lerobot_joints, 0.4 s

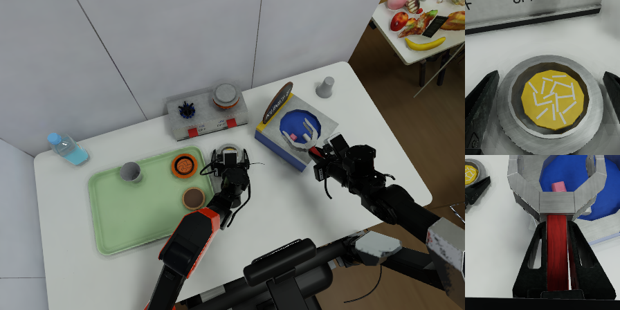R joints 12 71 -37 -1 0 0, 288 -268 151, 81 17 -56, 20 -98 -1, 16. L joints -51 136 -70 -47 31 -10, 421 -54 15, 89 -29 -35, -31 -95 0, 93. Camera 91 58 903, 34 -13 -93, -35 -94 0
{"right_j1.pos": 12.5, "right_j2.pos": 70.8, "right_j3.pos": -37.0, "right_j4.pos": -1.3, "right_j5.pos": 0.4, "right_j6.pos": 0.5, "right_grip.pos": 17, "left_j1.pos": -51.1, "left_j2.pos": 136.2, "left_j3.pos": -70.2, "left_j4.pos": -47.4, "left_j5.pos": 30.8, "left_j6.pos": -9.6, "left_grip.pos": 99}

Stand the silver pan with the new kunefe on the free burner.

{"right_j1.pos": 12.5, "right_j2.pos": 70.8, "right_j3.pos": -37.0, "right_j4.pos": -1.3, "right_j5.pos": 0.4, "right_j6.pos": 0.5, "right_grip.pos": 0, "left_j1.pos": -51.0, "left_j2.pos": 136.8, "left_j3.pos": -70.2, "left_j4.pos": -47.9, "left_j5.pos": 30.8, "left_j6.pos": -9.6, "left_grip.pos": 95}
